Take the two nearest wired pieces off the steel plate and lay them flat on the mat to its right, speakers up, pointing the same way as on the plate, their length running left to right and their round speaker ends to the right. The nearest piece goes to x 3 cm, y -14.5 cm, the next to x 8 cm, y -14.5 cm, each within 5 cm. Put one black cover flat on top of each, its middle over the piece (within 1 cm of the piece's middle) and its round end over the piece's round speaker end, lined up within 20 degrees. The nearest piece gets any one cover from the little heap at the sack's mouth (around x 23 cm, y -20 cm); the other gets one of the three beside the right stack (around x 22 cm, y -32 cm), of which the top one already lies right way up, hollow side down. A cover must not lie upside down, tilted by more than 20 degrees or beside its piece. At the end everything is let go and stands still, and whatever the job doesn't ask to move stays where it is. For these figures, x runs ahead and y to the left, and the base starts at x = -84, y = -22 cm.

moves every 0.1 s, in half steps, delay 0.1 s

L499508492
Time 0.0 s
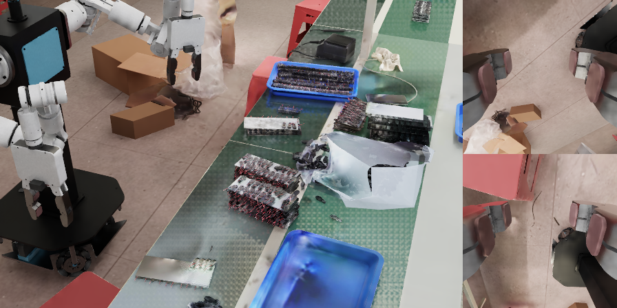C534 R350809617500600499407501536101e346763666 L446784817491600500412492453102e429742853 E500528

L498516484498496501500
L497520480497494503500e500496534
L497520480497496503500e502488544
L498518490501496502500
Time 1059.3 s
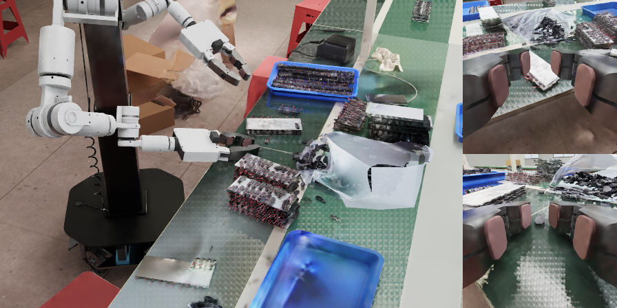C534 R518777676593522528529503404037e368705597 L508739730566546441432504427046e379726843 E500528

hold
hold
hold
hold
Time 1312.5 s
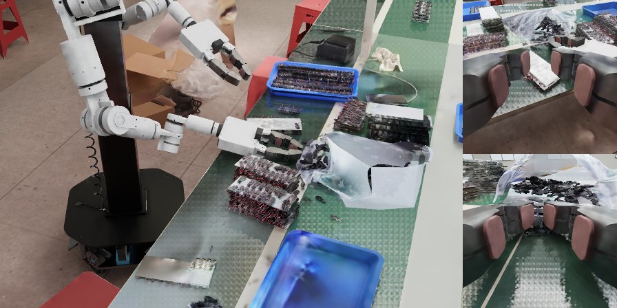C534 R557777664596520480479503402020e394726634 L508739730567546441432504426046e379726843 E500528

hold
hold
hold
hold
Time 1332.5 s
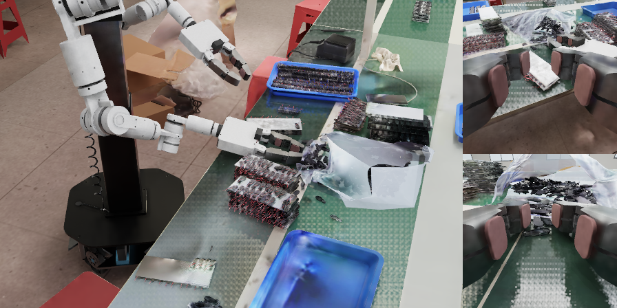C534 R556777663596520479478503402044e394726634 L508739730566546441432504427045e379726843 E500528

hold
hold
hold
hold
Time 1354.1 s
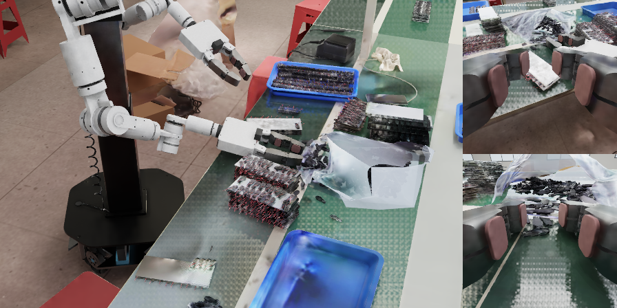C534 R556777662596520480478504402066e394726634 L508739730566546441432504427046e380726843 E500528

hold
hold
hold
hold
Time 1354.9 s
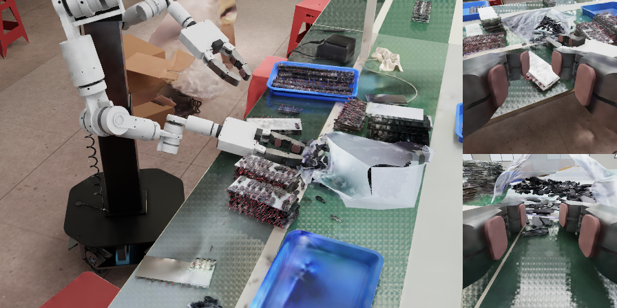C534 R556777662596520479478504402068e394726634 L508739730566546441432504427046e380726843 E500528

hold
hold
hold
hold
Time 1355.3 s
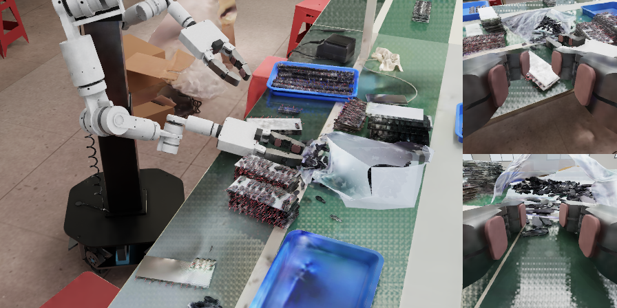C534 R556777662596520479478504402068e394726634 L508739730566546441432504427046e380726843 E500528

hold
hold
hold
hold
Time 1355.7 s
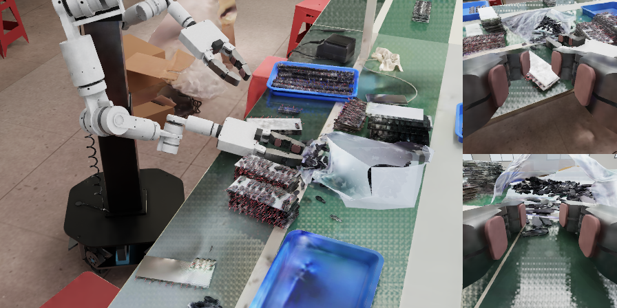C534 R556777662596520479478504402068e394726634 L508739730566546441432504427046e380726843 E500528

hold
hold
hold
hold
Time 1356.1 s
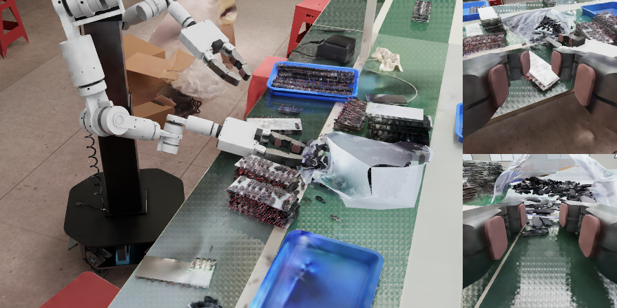C534 R556777662596520479478504402068e394726634 L508739730566546441432504427045e380726843 E500528

hold
hold
hold
hold
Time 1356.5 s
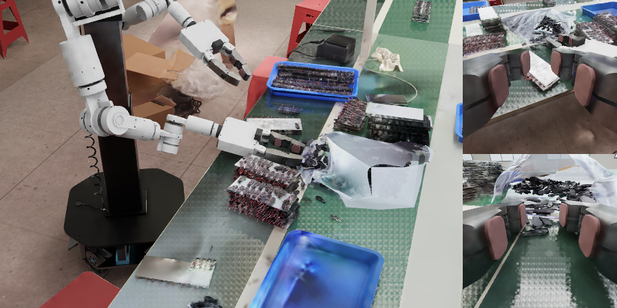C534 R556777662596520479478504402068e394726634 L508739730566546441432504427045e380726843 E500528

hold
hold
hold
hold
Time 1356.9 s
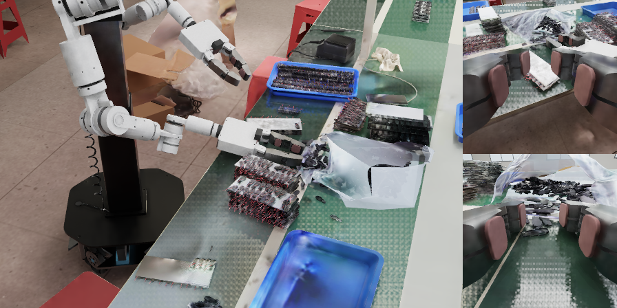C534 R556777662596520479478504402068e394726634 L508739730566546441432504427045e380726843 E500528

hold
hold
hold
hold
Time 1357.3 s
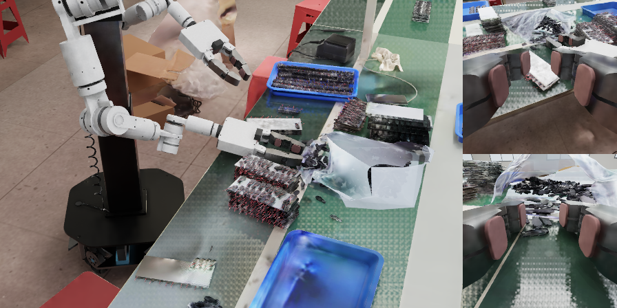C534 R556777662596520479478504402068e394726634 L508739730566546441432504427046e380726843 E500528

hold
hold
hold
hold
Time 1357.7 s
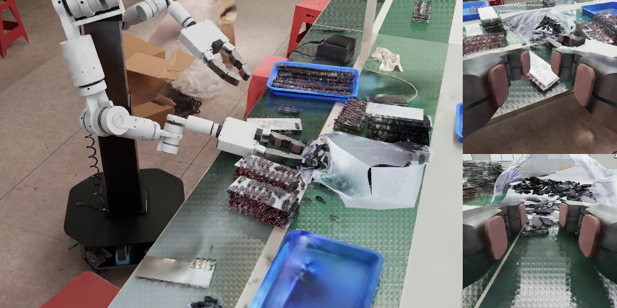C534 R556777662596520479478504402068e394726634 L508739730566546441432504427046e380726843 E500528

hold
hold
hold
hold
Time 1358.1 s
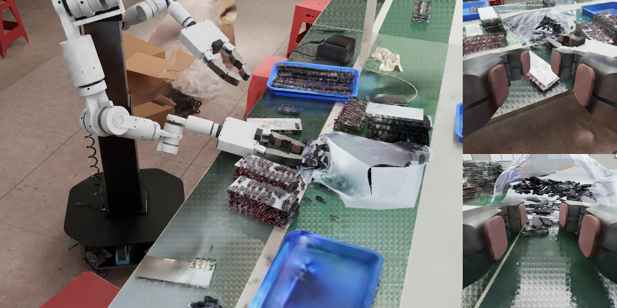C534 R556777662596520479478504402068e394726634 L508739730566546441432504427046e380726843 E500528

hold
hold
hold
hold
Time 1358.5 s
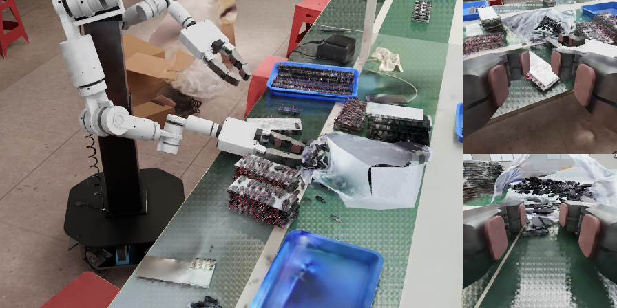C534 R556777662596520479478504402068e394726634 L508739730566546441432504427046e380726843 E500528

hold
hold
hold
hold
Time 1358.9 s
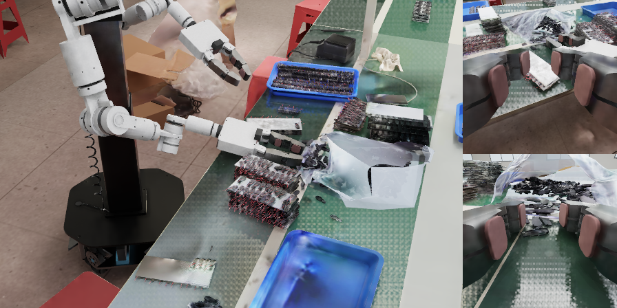C534 R556777662596520479478504402068e394726634 L508739730566546441432504427046e380726843 E500528

hold
hold
hold
hold
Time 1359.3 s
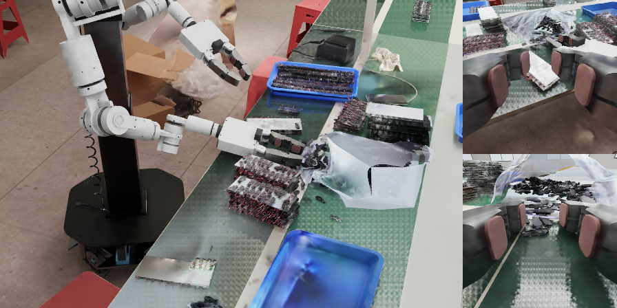C534 R556777662596520479478504402068e394726634 L508739730566546441432504427047e380726843 E500528

hold
hold
hold
hold
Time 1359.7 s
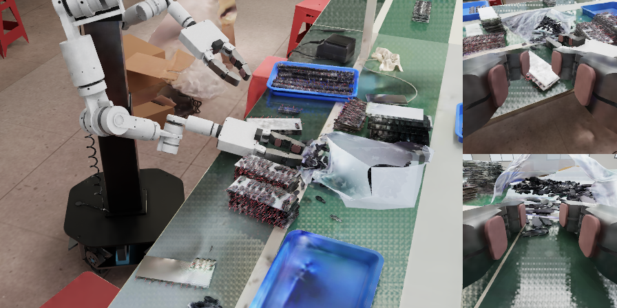C534 R556777662596520479478504402068e394726634 L508739730566546441432504427047e380726843 E500528

hold
hold
hold
hold
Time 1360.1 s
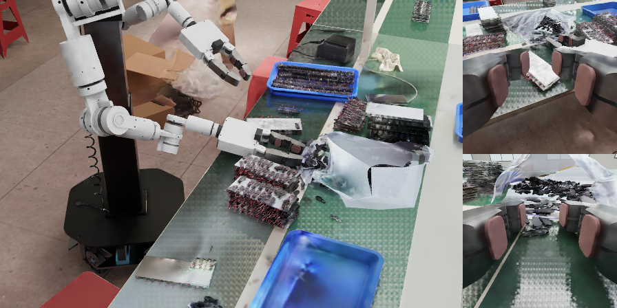C534 R556777662596520479478504402068e394726634 L508739730566546441432504427047e380726843 E500528

hold
hold
hold
hold
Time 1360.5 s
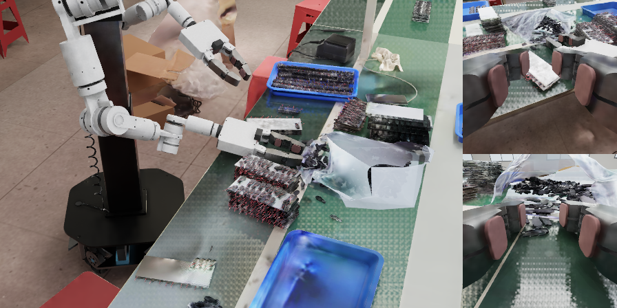C534 R556777662596520479478504402068e394726634 L508739730566546441432504427048e380726843 E500528

hold
hold
hold
hold
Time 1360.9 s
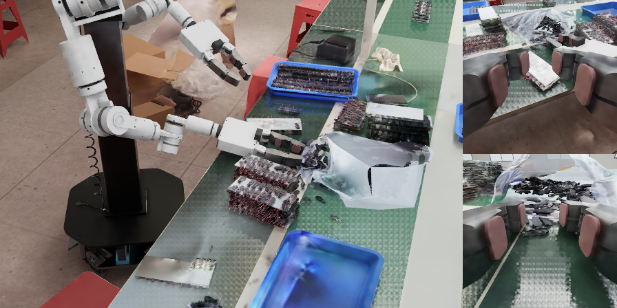C534 R556777662596520479478504402068e394726634 L508739730566546441432504427048e380726843 E500528

hold
hold
hold
hold
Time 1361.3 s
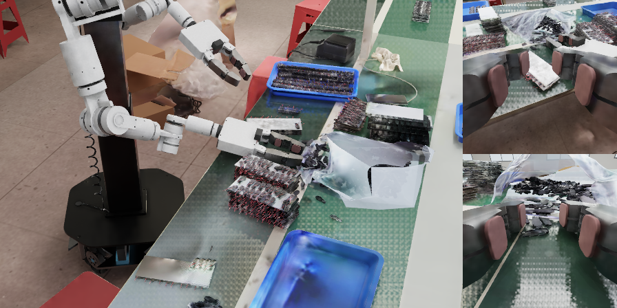C534 R556777662596520479478504402068e394726634 L508739730566546441432504427048e380726843 E500528

hold
hold
hold
hold
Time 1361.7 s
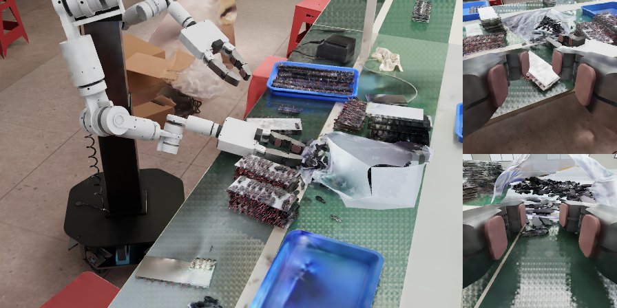C534 R556777662596520479478504402068e394726634 L508739730566546441432504427048e380726843 E500528

hold
hold
hold
hold
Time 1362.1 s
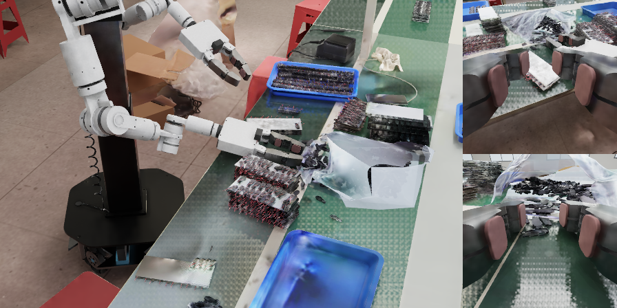C534 R556777662596520479478504402068e394726634 L508739730566546441432504427047e380726843 E500528

hold
hold
hold
hold
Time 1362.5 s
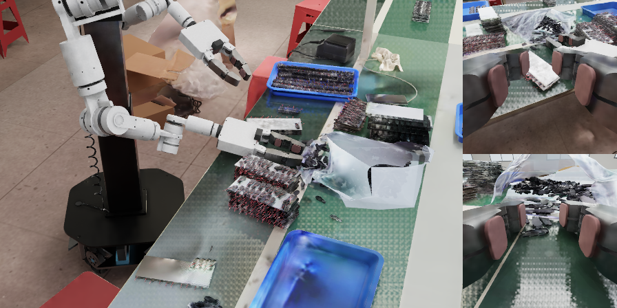C534 R556777662596520479478504402068e394726634 L508739730566546441432504427047e380726843 E500528

hold
hold
hold
hold
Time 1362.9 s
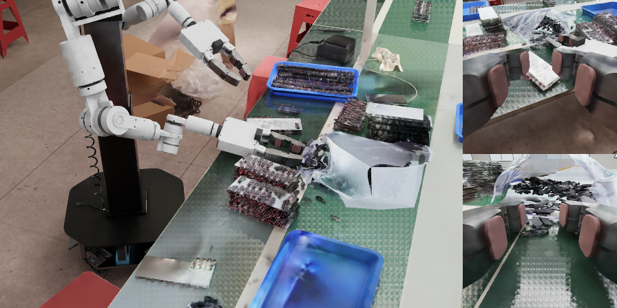C534 R556777662596520479478504402068e394726634 L508739730566546441432504427046e380726843 E500528

hold
hold
hold
hold
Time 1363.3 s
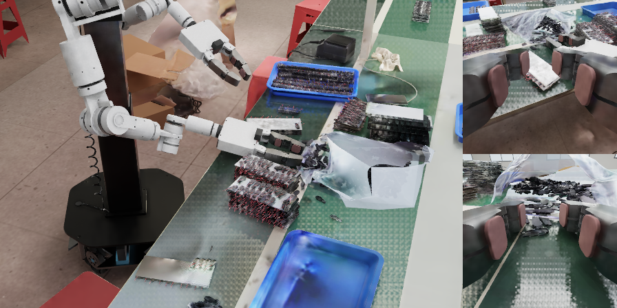C534 R556777662596520479478504402068e394726634 L508739730566546441432504427046e380726843 E500528

hold
hold
hold
hold
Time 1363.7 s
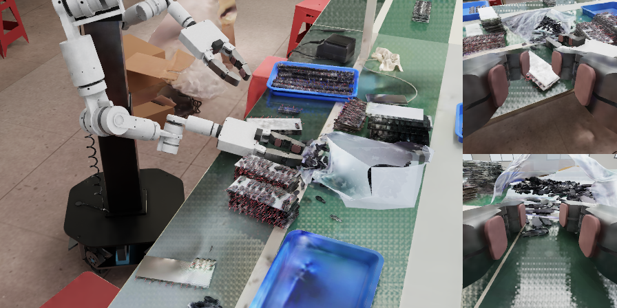C534 R556777662596520479478504402068e394726634 L508739730566546441432504427046e380726843 E500528

hold
hold
hold
hold
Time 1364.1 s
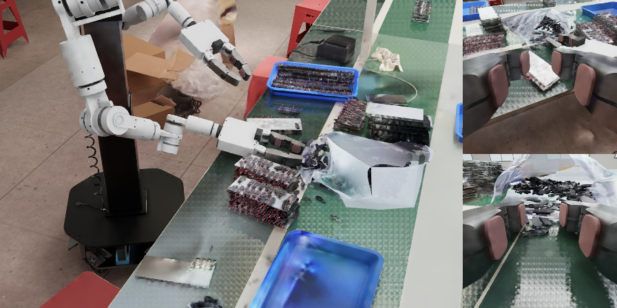C534 R556777662596520479478504402068e394726634 L508739730566546441432504427046e380726843 E500528

hold
hold
hold
hold
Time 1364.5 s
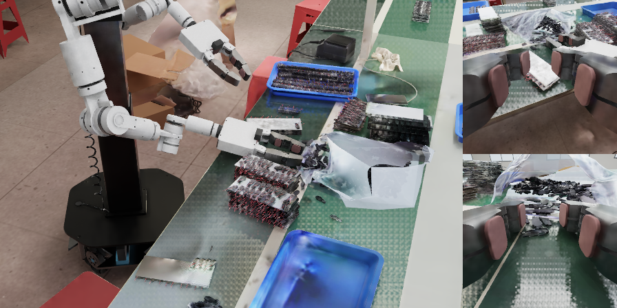C534 R556777662596520479478504402068e394726634 L508739730566546441432504427045e380726843 E500528

hold
hold
hold
hold
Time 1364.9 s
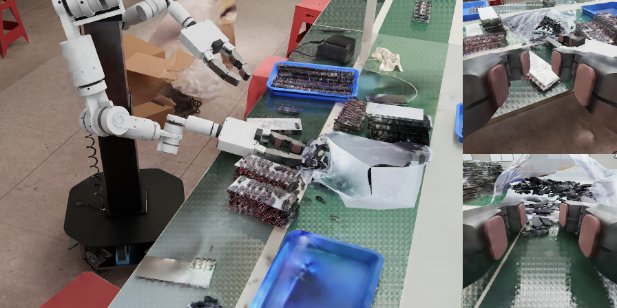C534 R556777662596520479478504402068e394726634 L508739730566546441432504427045e380726843 E500528

hold
hold
hold
hold
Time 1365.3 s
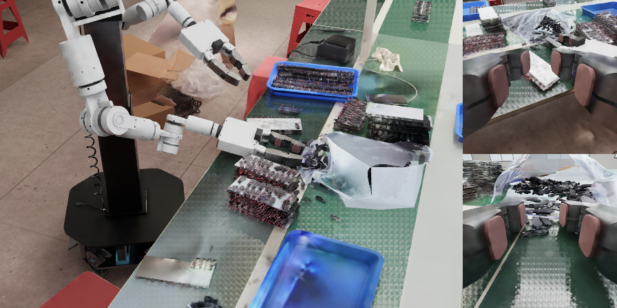C534 R556777662596520479478504402068e394726634 L508739730566546441432504427045e380726843 E500528

hold
hold
hold
hold
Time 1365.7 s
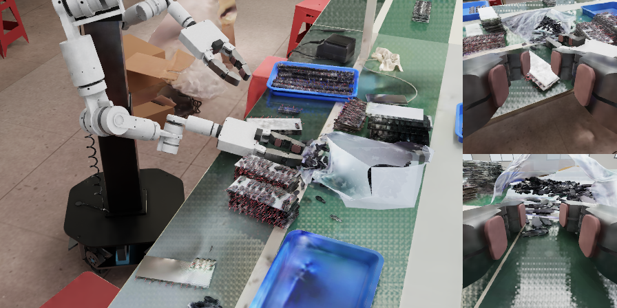C534 R556777662596520479478504402068e394726634 L508739730566546441432504427045e380726843 E500528

hold
hold
hold
hold
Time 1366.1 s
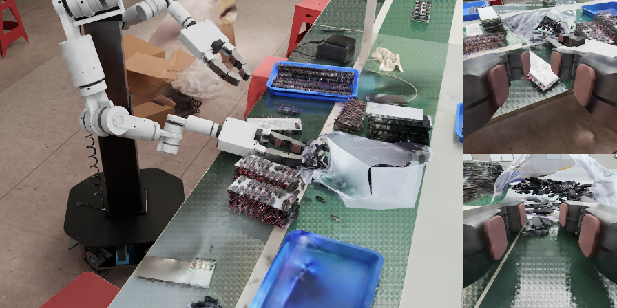C534 R556777662596520479478504402069e394726634 L508739730566546441432504427045e380726843 E500528

hold
hold
hold
hold
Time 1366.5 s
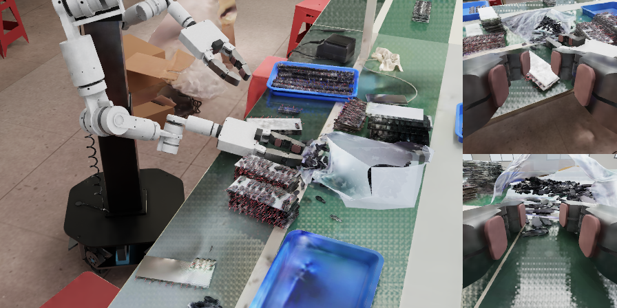C534 R556777662596520479478504402069e394726634 L508739730566546441432504427046e380726843 E500528

hold
hold
hold
hold
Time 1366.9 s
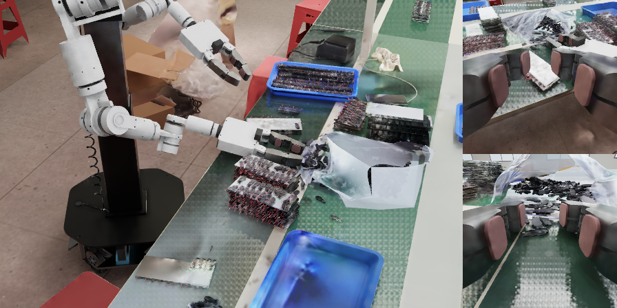C534 R556777662596520479478504402069e394726634 L508739730566546441432504427046e380726843 E500528

hold
hold
hold
hold
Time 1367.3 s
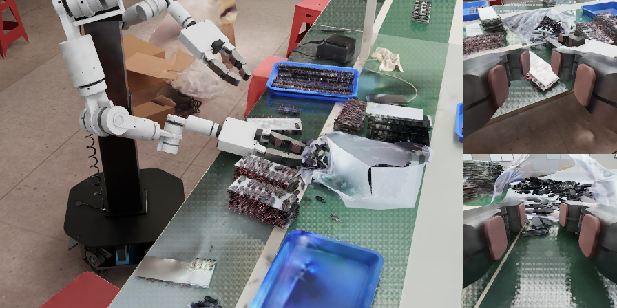C534 R556777662596520479478504402069e394726634 L508739730566546441432504427046e380726843 E500528

hold
hold
hold
hold
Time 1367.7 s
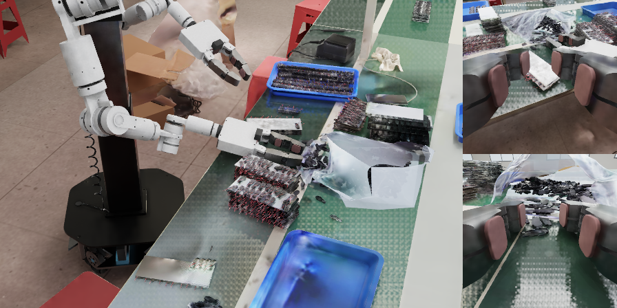C534 R556777662596520479478504402069e394726634 L508739730566546441432504427047e380726843 E500528

hold
hold
hold
hold
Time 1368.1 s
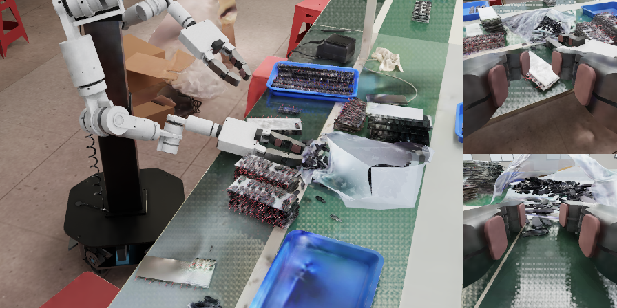C534 R556777662596520479478504402069e394726634 L508739730566546441432504427047e380726843 E500528

hold
hold
hold
hold
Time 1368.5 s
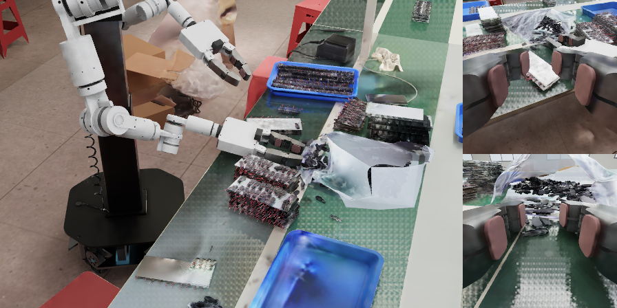C534 R556777662596520479478504402069e394726634 L508739730566546441432504427048e380726843 E500528

hold
hold
hold
hold
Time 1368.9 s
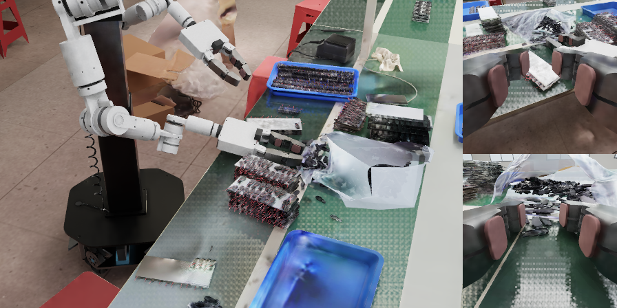C534 R556777662596520479478504402069e394726634 L508739730566546441432504427048e380726843 E500528

hold
hold
hold
hold
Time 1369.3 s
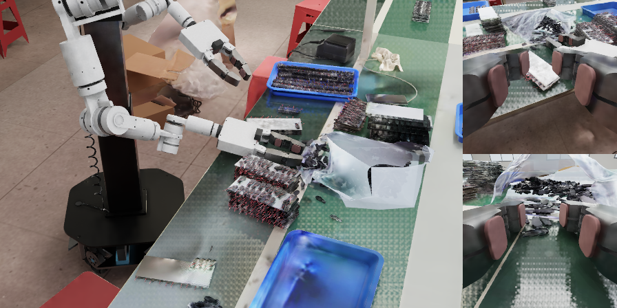C534 R556777662596520479478504402069e394726634 L508739730566546441432504427048e380726843 E500528

hold
hold
hold
hold
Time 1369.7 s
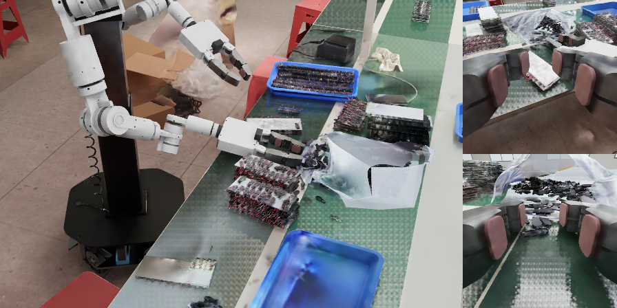C534 R556777662596520479478504402069e394726634 L508739730566546441432504427048e380726843 E500528

hold
hold
hold
hold
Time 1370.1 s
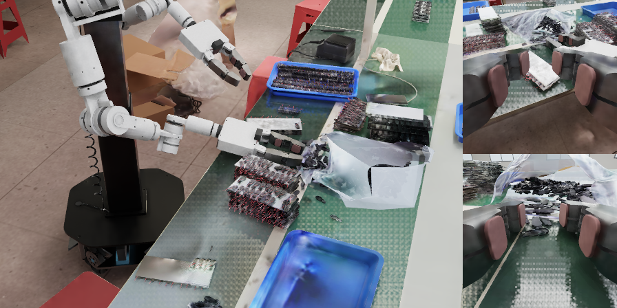C534 R556777662596520479478504402069e394726634 L508739730566546441432504427047e380726843 E500528

hold
hold
hold
hold
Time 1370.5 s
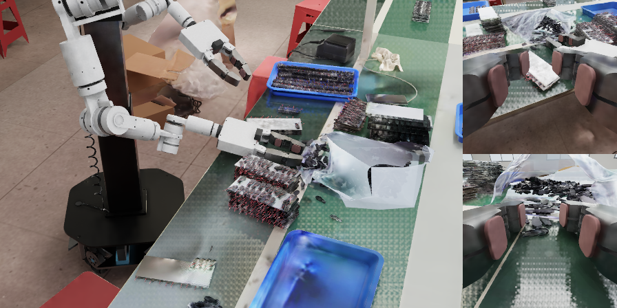C534 R556777662596520479478504402069e394726634 L508739730566546441432504427047e380726843 E500528

hold
hold
hold
hold
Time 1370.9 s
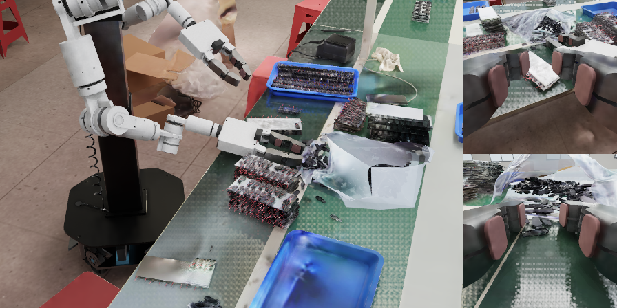C534 R556777662596520479478504402069e394726634 L508739730566546441432504427047e380726843 E500528

hold
hold
hold
hold
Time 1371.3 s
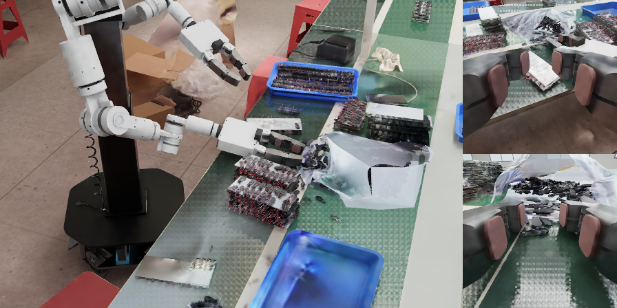C534 R556777662596520479478504402069e394726634 L508739730566546441432504427046e380726843 E500528

hold
hold
R498500502
R494500503
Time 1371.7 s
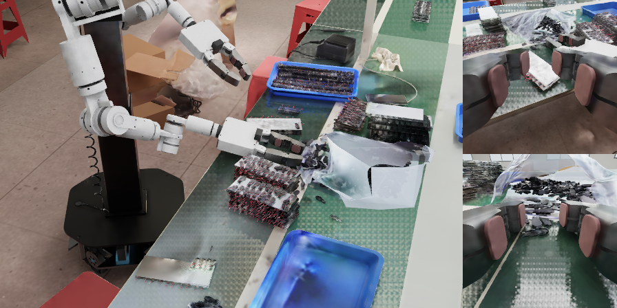C534 R556777662596520479478504402069e394726634 L508739730566546441432504427046e380726843 E500528

R494500503
R494500503
R496500503
R496502503
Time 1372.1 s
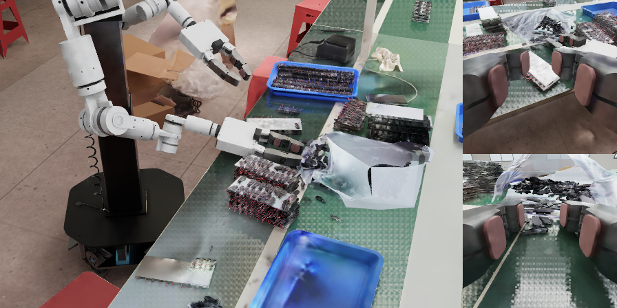C534 R555777662596520479478503402071e393725634 L508739730566546441432504427046e379726843 E500528

R494502501
R496500501
R496500501
R494502501
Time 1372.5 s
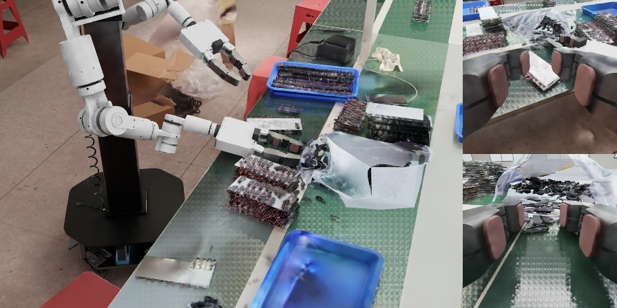C534 R554777663596520479478504402071e393725634 L508739730566546441432504427046e379726843 E500528

R494502501
R496500501
hold
R496502501
